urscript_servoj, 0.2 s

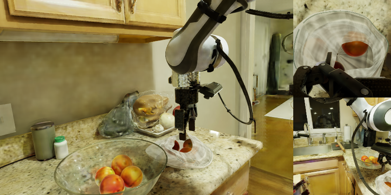R joints -8 16 -14 -118 7 134 -27, 549 -217 107, 0 0 -100, 0 100 0, 88. Camera 325 393 364, 52 -84 -18, -85 -52 -7
servoj([-0.1434, 0.2853, -0.2418, -2.0524, 0.1267, 2.3442, -0.4661])
rq_move(0)

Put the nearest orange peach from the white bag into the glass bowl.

servoj([-0.1454, 0.3048, -0.2349, -2.0608, 0.1335, 2.3716, -0.4661])
